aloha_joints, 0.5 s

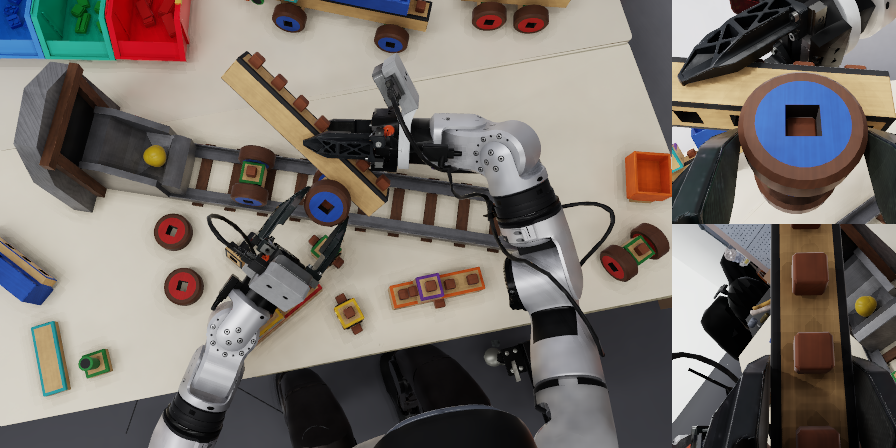R joints -76 -25 12 41 70 63 32, 383 41 214, 25 96 -12, 63 -25 -74, 31. L joints -18 45 -15 -28 -28 4 -14, 307 48 188, 68 -72 14, -65 -68 -33, 51. Camera 138 62 822, 23 -4 -97, -17 -98 0
[-0.310, 0.778, -0.265, -0.488, -0.497, 0.073, -0.252, 0.62, -1.324, -0.440, 0.203, 0.715, 1.220, 1.100, 0.556, 0.38]

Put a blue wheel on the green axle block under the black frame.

[-0.307, 0.777, -0.257, -0.494, -0.503, 0.092, -0.255, 0.78, -1.322, -0.437, 0.198, 0.707, 1.229, 1.102, 0.551, 0.00]
